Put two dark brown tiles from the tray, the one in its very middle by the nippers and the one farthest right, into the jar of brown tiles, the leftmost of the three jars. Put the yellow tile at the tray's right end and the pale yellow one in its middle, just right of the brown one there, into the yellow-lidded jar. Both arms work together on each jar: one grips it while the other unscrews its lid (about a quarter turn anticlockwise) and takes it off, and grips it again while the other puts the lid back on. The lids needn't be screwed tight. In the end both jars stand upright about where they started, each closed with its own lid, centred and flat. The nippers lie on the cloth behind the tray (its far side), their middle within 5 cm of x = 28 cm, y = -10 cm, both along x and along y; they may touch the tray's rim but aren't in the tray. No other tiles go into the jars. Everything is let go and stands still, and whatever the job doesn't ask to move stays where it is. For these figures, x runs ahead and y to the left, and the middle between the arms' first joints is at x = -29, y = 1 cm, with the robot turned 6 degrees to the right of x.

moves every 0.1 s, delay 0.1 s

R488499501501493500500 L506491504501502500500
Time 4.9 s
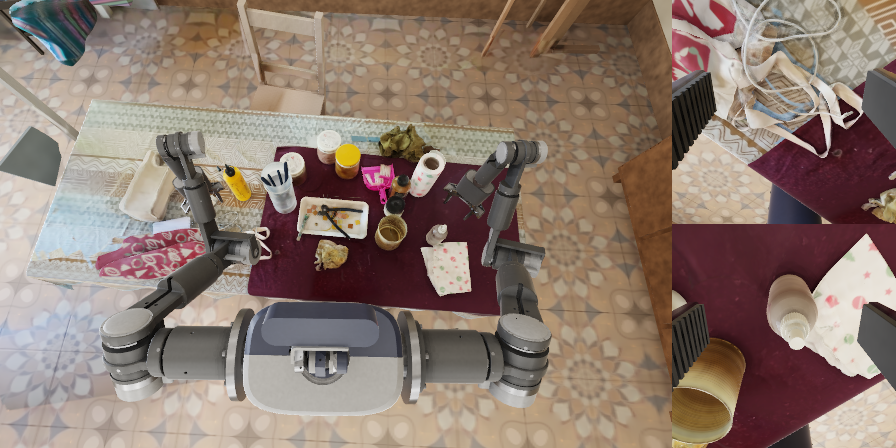C570 R608766361497600494571498429076e624743317 L403769363502600491576505565074e423742322

R476499501502486500500 L512480511503505501500
R460498503504477499500 L519468518505508501500
R449497505506470499500e489493508 L525459522507509501500
R441496505506466499500e488489511 L530452526508511502500
R439496505506463498500 L533448528508512502500
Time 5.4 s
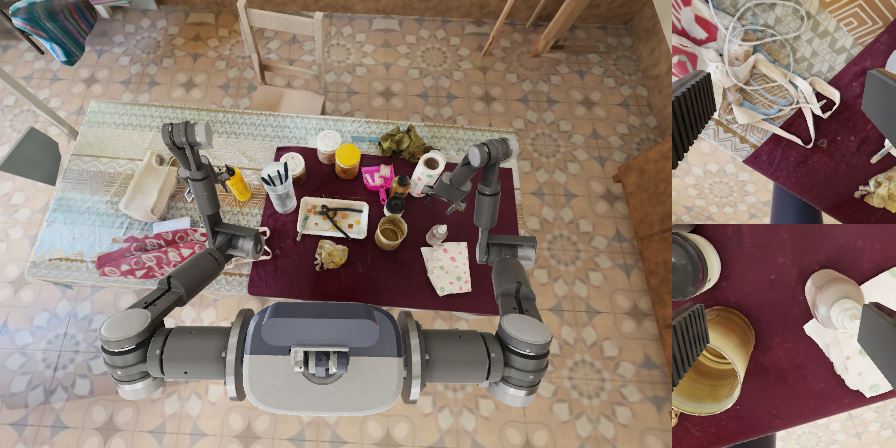C570 R589765364500600501592501461076e618741320 L411756369499600497582502557074e426735327

R436498506507463498500 L533455537508517502500
R435501505507464499500 L532462545508521502500e497468518
R436509503504466500500 L528477552508525501500e485475517
R436516503502468501500e482493506 L522489558508528502500
R437520503502469502500e483494504 L521495558506528502500
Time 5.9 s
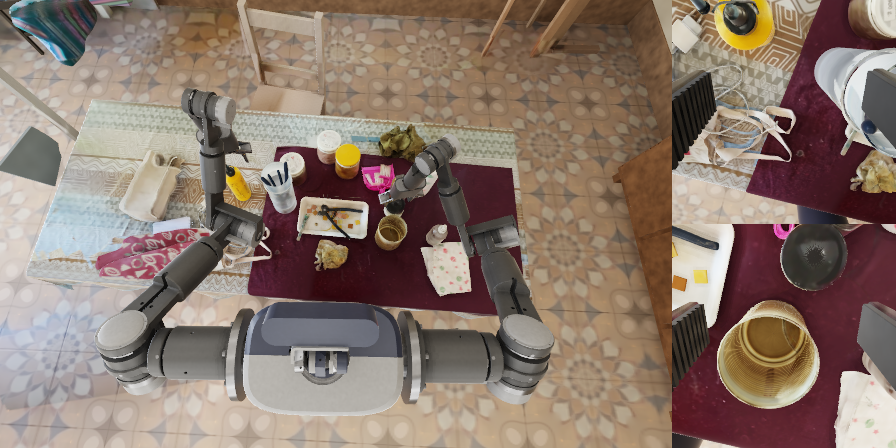C570 R555767369496599513596500527076e607736325 L429739392500599511598498520074e428718336

R440522504502470502500 L521498557506529501500e472475515
R439523502501470502500 L529505549505530501500e474477513
R438523501501469501500 L533514541503530503500
R445519501501473501500 L542523525500528503500
R451517500501477501500 L548528511498526502500
